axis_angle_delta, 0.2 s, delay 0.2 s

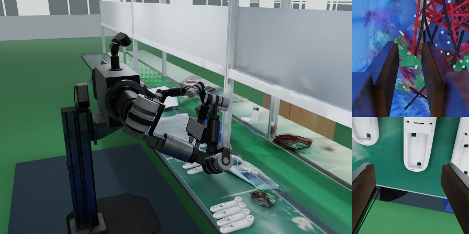R 321 -255 91, -24 8 -97, 14 -98 -12, 45. L 631 103 54, 32 0 -95, -94 -8 -32, 15. Camera -337 -1654 842, 35 87 -34, 93 -38 0

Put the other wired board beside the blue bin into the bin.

right rotation: 0.36 -0.83 0.43 0.1; gripper: 4.4
left gripper: 3.0
